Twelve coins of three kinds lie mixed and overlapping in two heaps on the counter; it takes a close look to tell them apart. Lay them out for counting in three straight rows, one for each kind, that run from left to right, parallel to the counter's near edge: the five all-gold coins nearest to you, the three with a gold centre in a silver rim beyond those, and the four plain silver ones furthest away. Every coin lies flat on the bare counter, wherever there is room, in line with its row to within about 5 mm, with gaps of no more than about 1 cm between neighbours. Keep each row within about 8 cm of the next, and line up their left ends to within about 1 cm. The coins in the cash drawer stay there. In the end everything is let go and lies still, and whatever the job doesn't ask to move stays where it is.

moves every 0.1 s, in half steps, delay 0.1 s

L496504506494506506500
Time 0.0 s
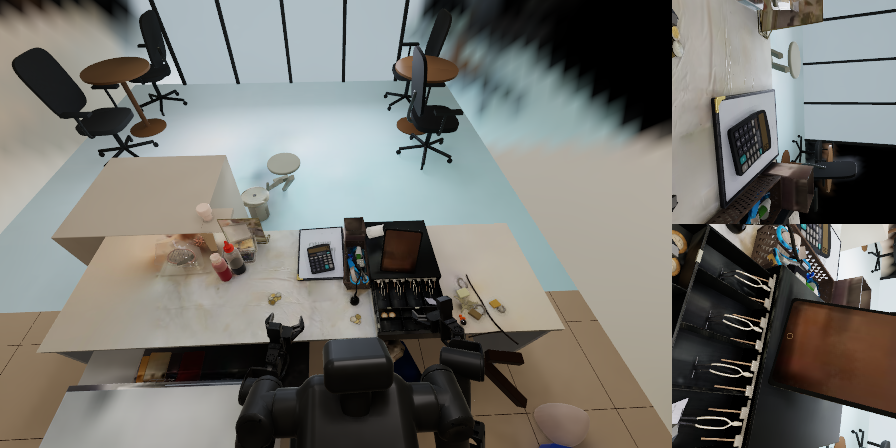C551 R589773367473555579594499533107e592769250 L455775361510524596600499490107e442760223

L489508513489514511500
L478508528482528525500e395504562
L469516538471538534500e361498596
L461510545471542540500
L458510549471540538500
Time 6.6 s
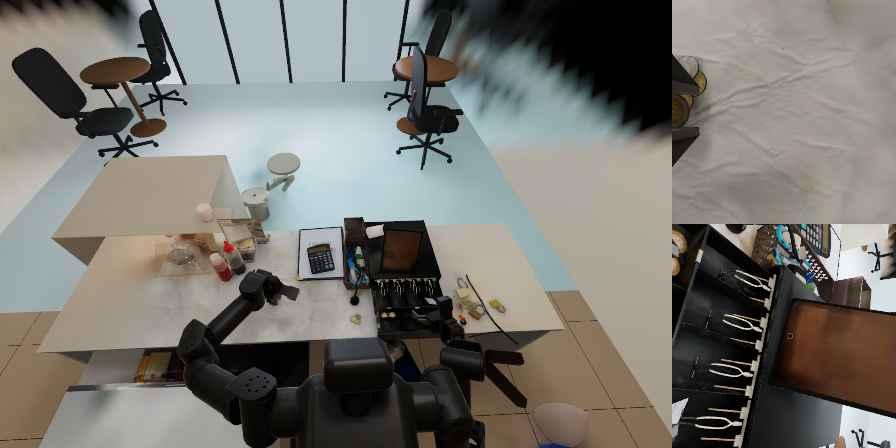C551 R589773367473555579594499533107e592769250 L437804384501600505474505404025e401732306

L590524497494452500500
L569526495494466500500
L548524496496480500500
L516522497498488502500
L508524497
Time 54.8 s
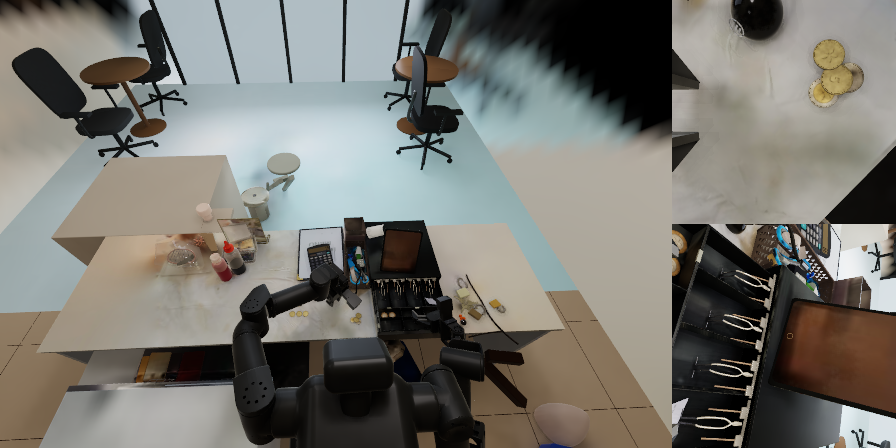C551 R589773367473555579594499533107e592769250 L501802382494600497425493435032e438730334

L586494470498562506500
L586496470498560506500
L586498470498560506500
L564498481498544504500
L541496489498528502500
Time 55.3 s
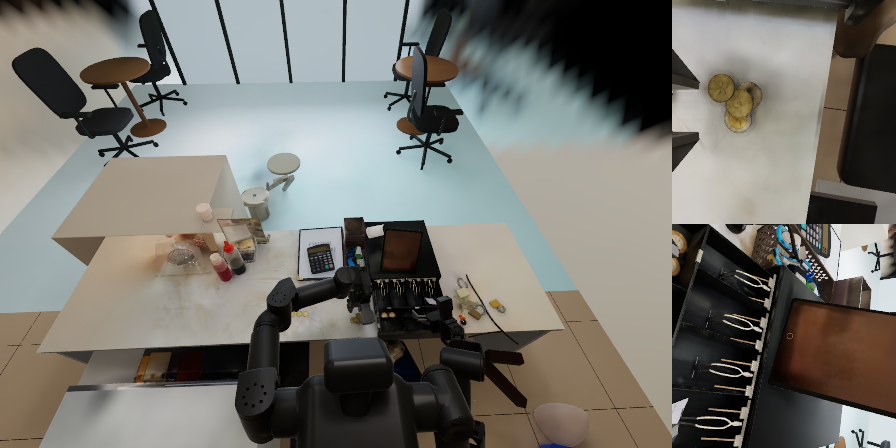C551 R589773367473555579594499533107e592769250 L524802374489599499402489485032e456727338

L514498499500512502500
L504498502
L498500504
L498498504
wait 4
L500522500
L498544500
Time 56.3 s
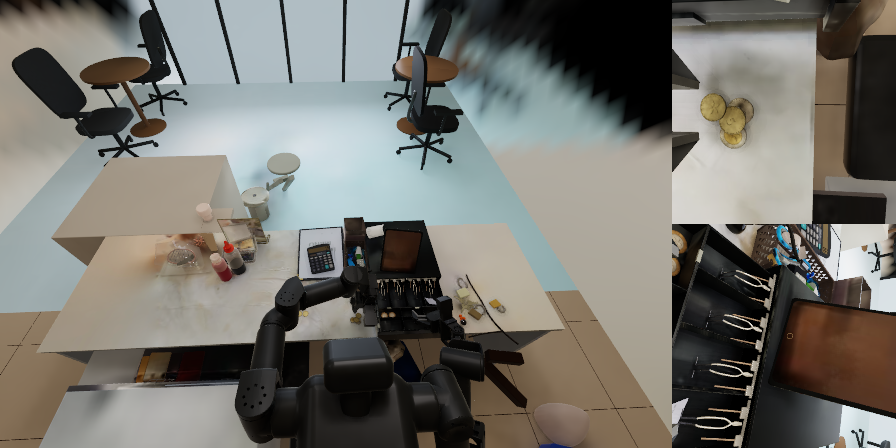C551 R589773367473555579594499533107e592769250 L527802373488599500401488493032e462726339

L498546494
L498534496
L500522498
L500516498
L502512496
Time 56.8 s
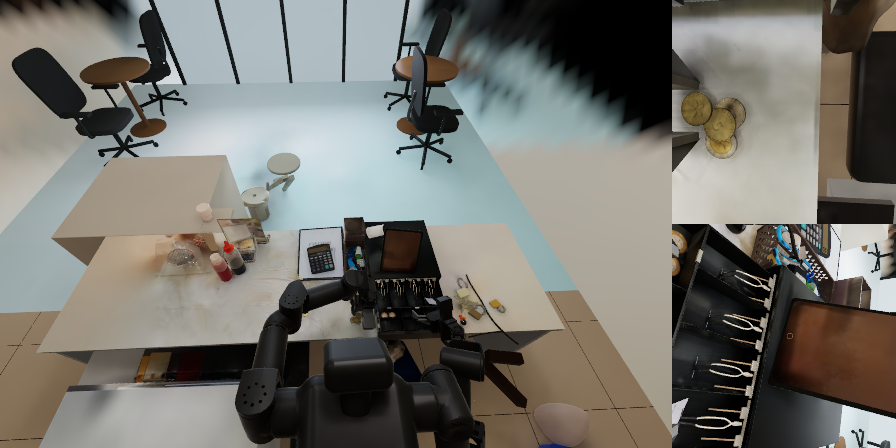C551 R589773367473555579594499533107e592769250 L527810373487599500401487493032e465729337

L502510494
L502506496498500500488
L502506496498500500488
L498506496498500500492
L498504496498500502495
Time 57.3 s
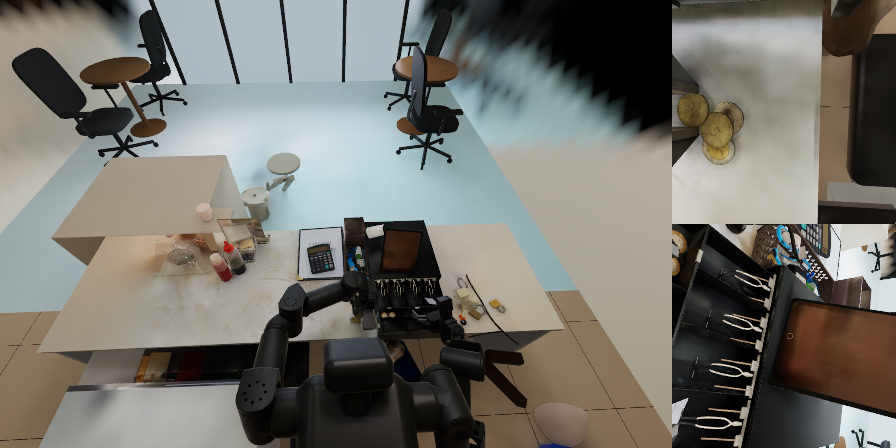C551 R589773367473555579594499533107e592769250 L528811373489599500401489494025e465732336

L498492496498500502495
L498478496498500502495
L502458500500500500506
L500448504
L500466504
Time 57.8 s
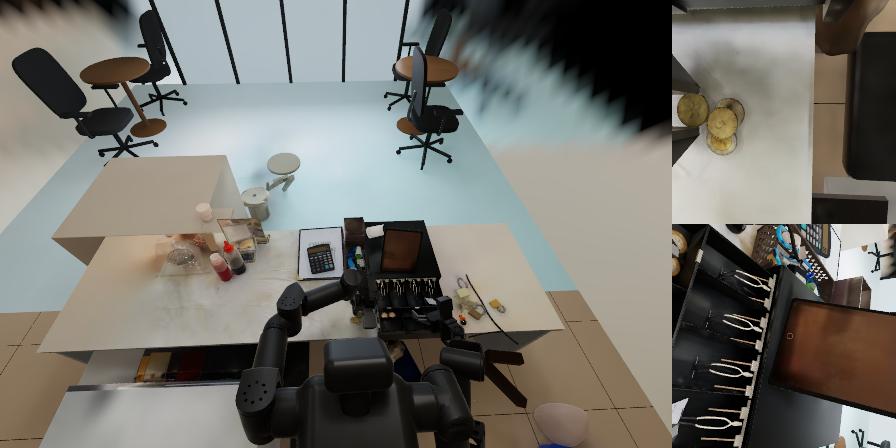C551 R589773367473555579594499533107e592769250 L527806372487599499401487494025e464731336

L500488504
L500496502
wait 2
L488498501500490498500
L476500500502480498500
L448504498502460498500
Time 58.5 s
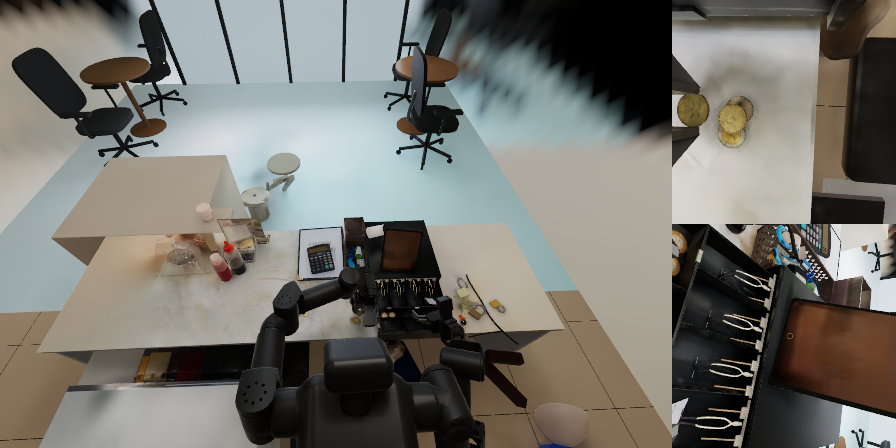C551 R589773367473555579594499533106e592769250 L526803373488599499401488488025e459731337

L432506497502444496500
L422508496504440494500
L426506493504440494500e417510478
L426506493502440496500e425504478
L424506496504440496500
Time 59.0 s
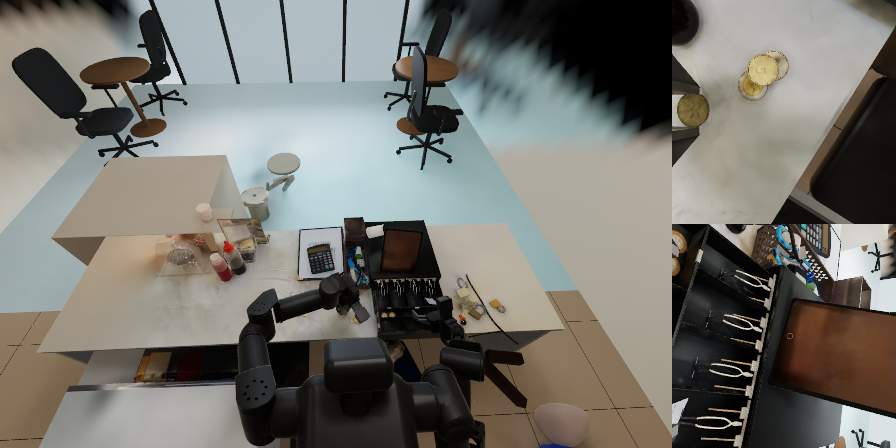C551 R589773367473555579594499533106e592769250 L508804373492600497420492440025e439736332

L426508497504440496500
L428508497502440496500
L428508497504440494500
L426510497504438494500
L426512497504438496500e462506471
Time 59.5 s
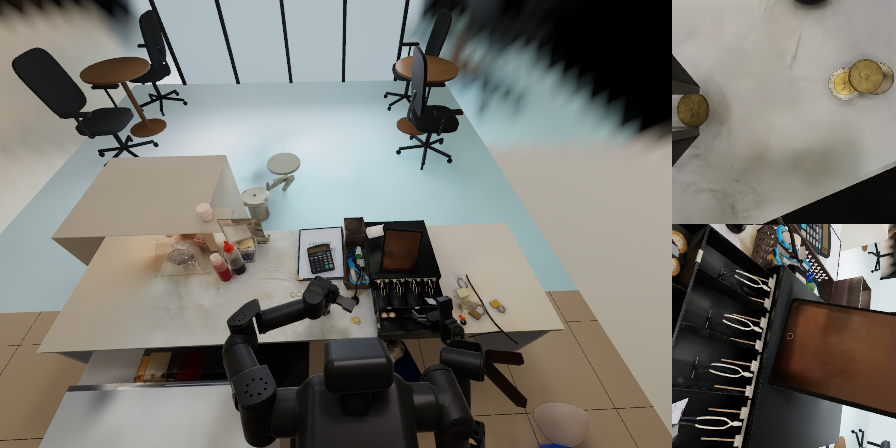C551 R589773367473555579594499533106e592769250 L488806373497600498466497406025e426740324

L428510499504438496500e466506473
L444510498502456496500
L464512497502472496500
L484514497500486498500
L496518498
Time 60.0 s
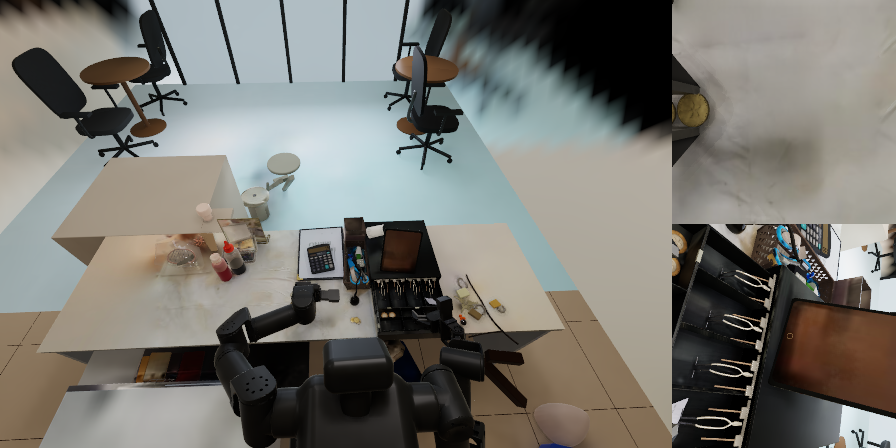C551 R589773367473555579594499533106e592769250 L474809373500600500506500400025e419742318

L500514500500500500514
L504506500500502500507
hold
hold
hold
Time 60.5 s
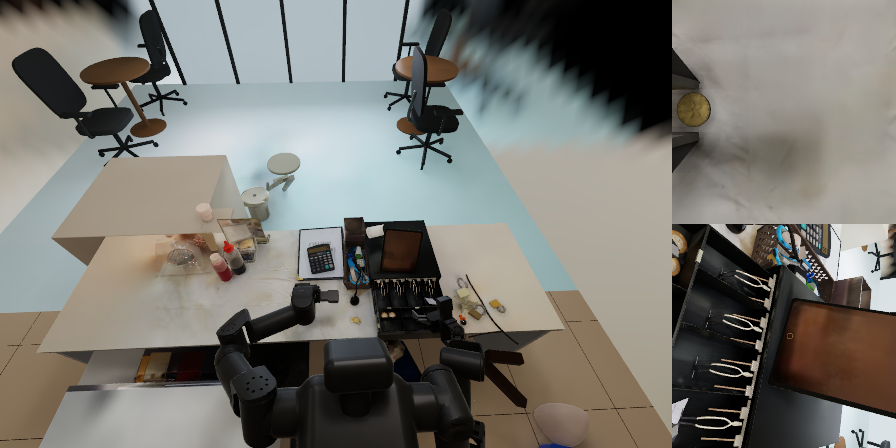C551 R589773367473555579594499533106e592769250 L474811373500600500506500400032e420743318

hold
L500490500
L500478500
L520476497500506500500
L540480495498512500500
L587476486494524498500
L620468483492534495500
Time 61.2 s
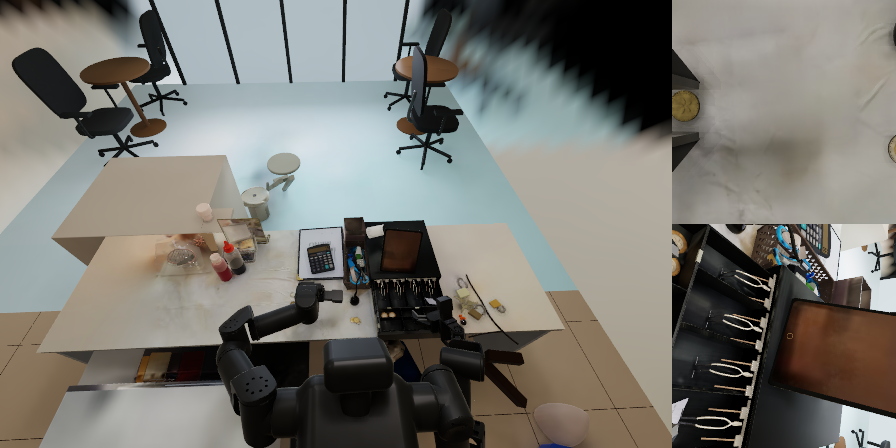C551 R589773367473555579594499533106e592769250 L480806372501600499500499400032e423741321

L634474482492540495500
L630482481492538495500
L628490481492538495500e587478543
L628494481492538495500e593474539
L593494493496528500500
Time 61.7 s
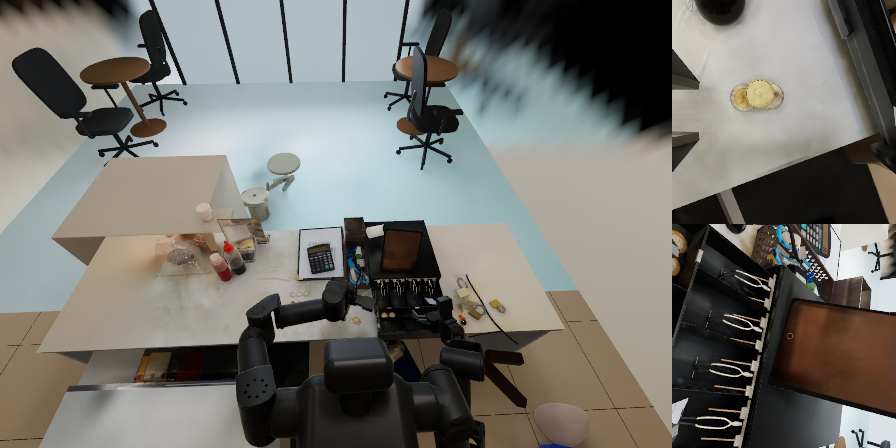C551 R589773367473555579594499533106e592769250 L514802367504599490465492407032e441739331

L563498495498516500500
L526500498498506500500
L508500497
L498500500
hold
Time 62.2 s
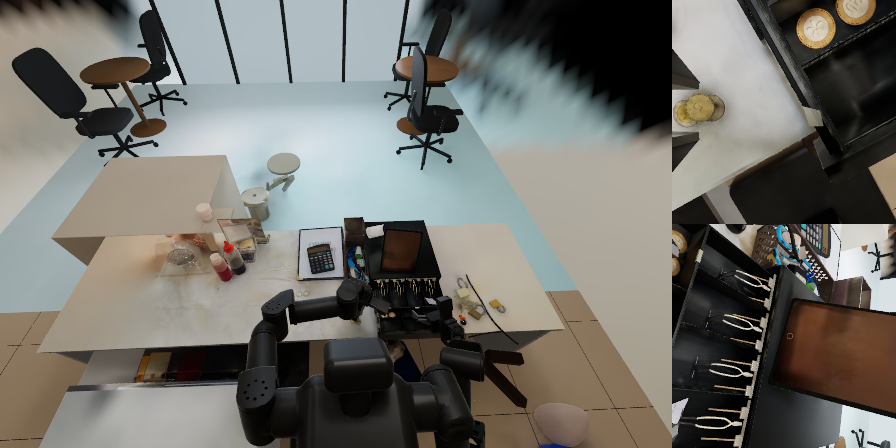C551 R589773367473555579594499533106e592769250 L525801365503599488455491411032e452737334

hold
L498522500502500498500
L498544500504500498500
L496546498
L498534498
L502522498
L502516498
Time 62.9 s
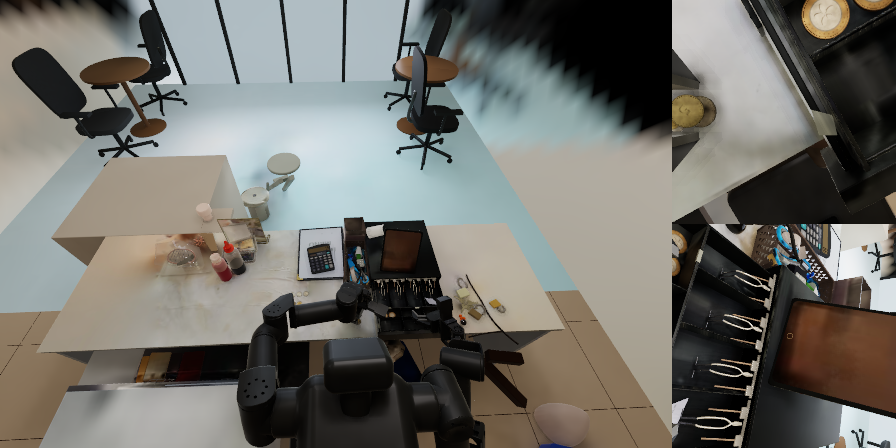C551 R589773367473555579594499533106e592769250 L525809366504599490455493411032e452740332

L500512498
L500510500
L500508500500500500488
L500504500500500500488
L500504496500500500492
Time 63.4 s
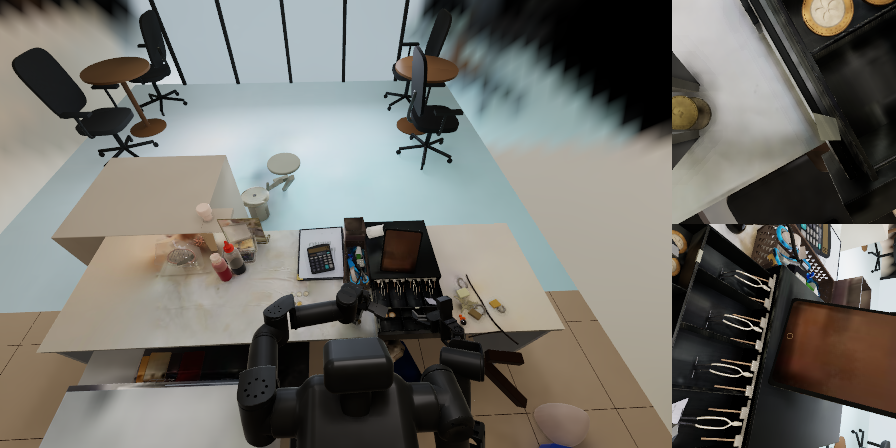C551 R589773367473555579594499533106e592769250 L525811366504599490455493411027e452741332

L500504496500500500495
L500490496500500500495
L500478496500500500495
L498460500500500500505
L498450504
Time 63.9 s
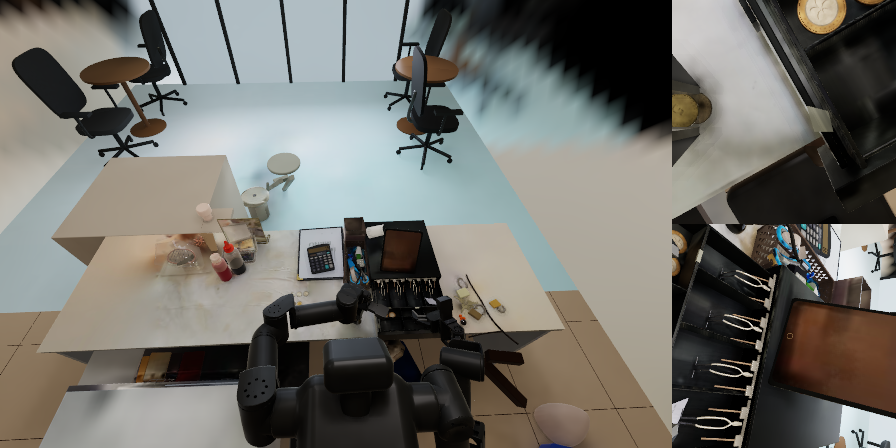C551 R589773367473555579594499533106e592769250 L525808365504599490455492411025e452740332

L500466506
L502486504
hold
hold
L482498503502494500500
L465500507502488500500
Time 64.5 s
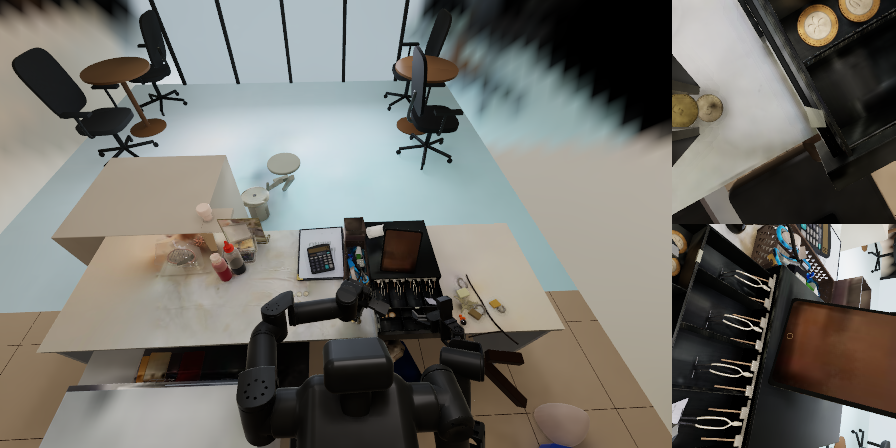C551 R589773367473555579594499533106e592769250 L524803366504599490456493411025e450738333

L431506515504474502500
L406508519506464504500
L394512520508462505500
L396512520508464505500
L396514518506464504500
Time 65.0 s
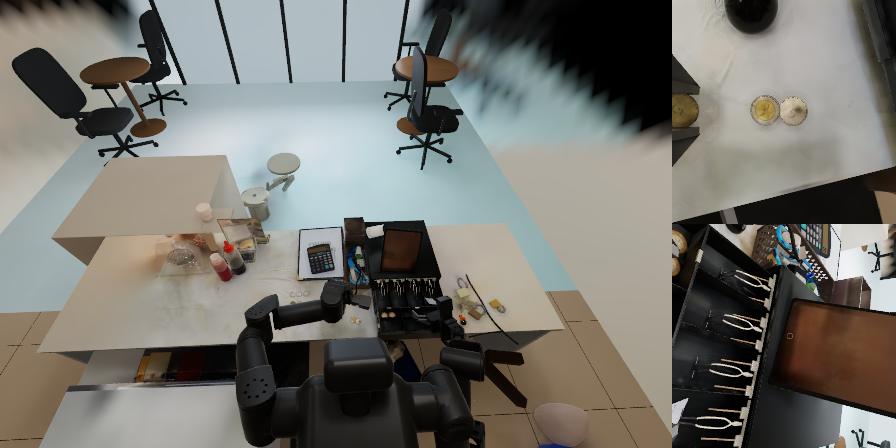C551 R589773367473555579594499533106e592769250 L504805370502600496481496402025e437739329

L396514520506462504500
L423514514506472502500
L449514510504482500500
L478516502502492500500
L492520501
